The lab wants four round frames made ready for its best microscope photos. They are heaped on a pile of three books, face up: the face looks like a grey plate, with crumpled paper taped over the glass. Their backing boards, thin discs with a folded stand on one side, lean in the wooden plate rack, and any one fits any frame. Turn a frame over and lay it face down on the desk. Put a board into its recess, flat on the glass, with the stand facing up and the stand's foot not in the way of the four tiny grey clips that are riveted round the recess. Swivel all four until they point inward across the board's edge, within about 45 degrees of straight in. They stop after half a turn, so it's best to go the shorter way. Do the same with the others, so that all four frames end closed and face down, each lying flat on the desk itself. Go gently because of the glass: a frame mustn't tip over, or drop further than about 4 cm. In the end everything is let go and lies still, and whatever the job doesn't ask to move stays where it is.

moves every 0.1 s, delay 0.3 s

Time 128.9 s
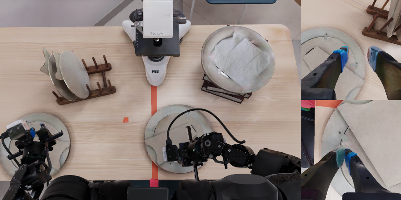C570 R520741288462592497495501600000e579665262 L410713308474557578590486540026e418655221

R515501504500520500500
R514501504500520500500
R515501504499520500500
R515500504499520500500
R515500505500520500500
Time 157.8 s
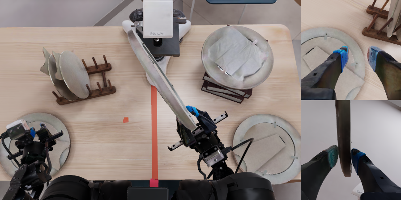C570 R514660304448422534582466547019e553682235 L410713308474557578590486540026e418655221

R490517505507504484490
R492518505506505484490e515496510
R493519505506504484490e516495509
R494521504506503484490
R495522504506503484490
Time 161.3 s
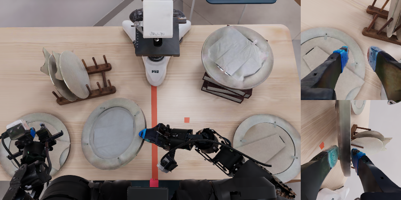C570 R487718302412543518458410508019e568678254 L410713308474557578590486540026e418655221

hold
hold
hold
hold
hold
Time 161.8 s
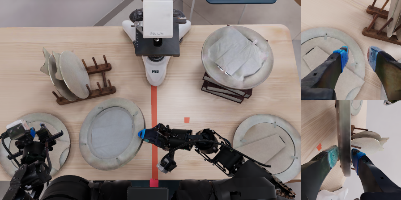C570 R487717302411541517460409508019e567678254 L410713308474557578590486540026e418655221

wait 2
R501508503
R502517505
R503523504
R502524501
R503521499499500499522e499499510
R504517499500500499522e502497511
R507521499499500493536
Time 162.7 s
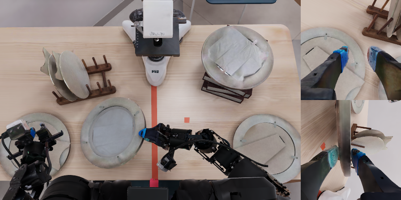C570 R487723304410540518461408508019e565679255 L410713308474557578590486540026e418655221

R510529497497500488521
R508529497496500485519
R506527498496500482510
R505524498496500480507e501495516
R503520498496499480500e501494520
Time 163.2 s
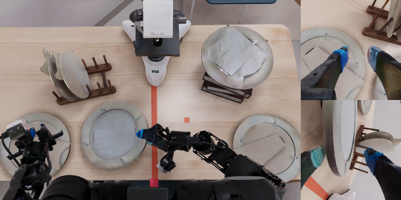C570 R487731303412545518456411509060e564679259 L410713308474557578590486540026e418655221

R504516498496498480500
R506515499496499480500
R506509498498499487500
R509506498499499491500
R517507497500500494500e510493505
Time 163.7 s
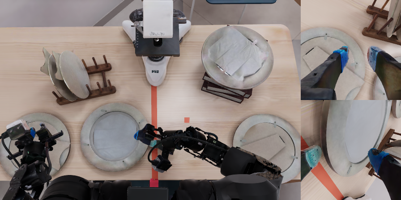C570 R487741303432573513429431516069e563678266 L410713308474557578590486540026e418655221

R523507496500500495500e514491502
R526500495500500494500
R524490496499500494500
R520480495499500496500
R519475498500501496500
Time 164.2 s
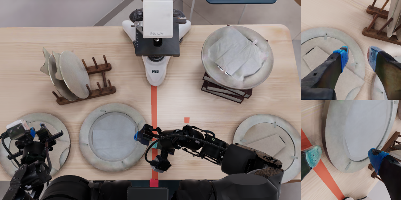C570 R489739302434574512427433515069e564676268 L410713308474557578590486540026e418655221

R515486500501501496500
R511498500500500496500
R511507500499501495500
R511507501500501495500
R511507501500501495500
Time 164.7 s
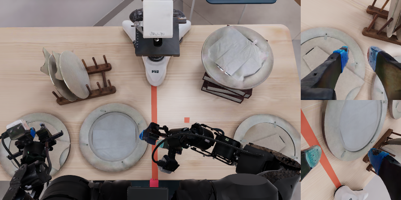C570 R493729301434574511427433514069e571672266 L410713308474557578590486540026e418655221

R511507500500501495500
R508506500500501497500
R505504500
R503502501
R502501500
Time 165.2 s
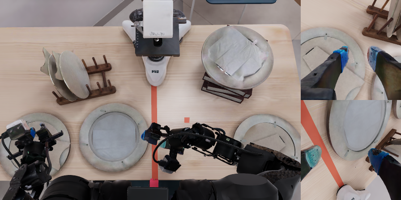C570 R495730301436576512425435515069e572671266 L410713308474557578590486540026e418655221

hold
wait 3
R502498502497502504500 L510503508505502499500
R503495504495505509500 L520507515510503498500
R506495506494507511500 L527511519513503497500
R507495505493507511500 L529512521514503497500
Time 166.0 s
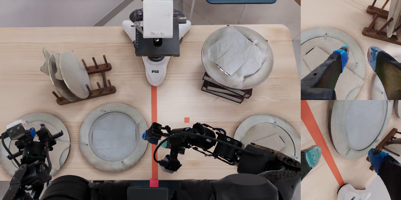C570 R495730301436576512426435516069e572671266 L411712309474555579591485540026e418656222

R506496504494505509500 L525510518511503497500
R506496505495505509500 L525510518510503497500
R505495505494506511500 L527509521512503497500
R506496505494506509500 L526509519511502497500
R507495506494507511500 L526509519511502497500
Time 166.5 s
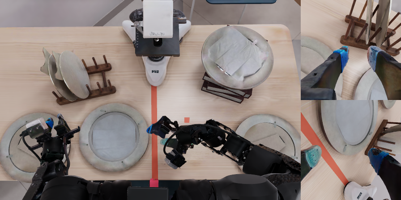C570 R498727304424564511441425529069e574670264 L423716318481538590592475530026e424668226

R507492507492508514500 L527509521512503497500
R510494507491509515495 L518507513507502498500
R510493508492509515495 L507504505
R509494507492508515500
R508493507492508515500
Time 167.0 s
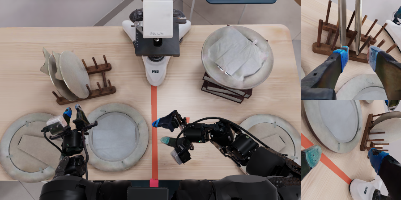C570 R500723307413547514463419545068e575671262 L435720327486520597592466520026e433678232

R507493507492509515500
R506492507492509516500
R506493507492509516500
R507493507492509516500
R507494506492509516495
